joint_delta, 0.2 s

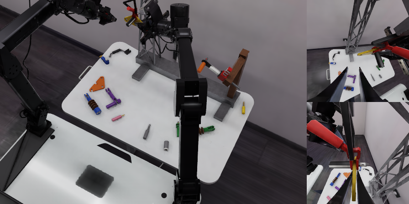R joints 32 122 115 -20 -51 -23, 419 106 354, 6 96 -28, 100 -6 0, 6. L joints -10 81 91 -52 14 -6, 380 196 373, 63 -37 -68, -26 -93 26, 27. Camera -399 -397 1233, 51 27 -82, 48 -88 0

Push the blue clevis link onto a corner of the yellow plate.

R500500500500500500494 L542533506469528659501
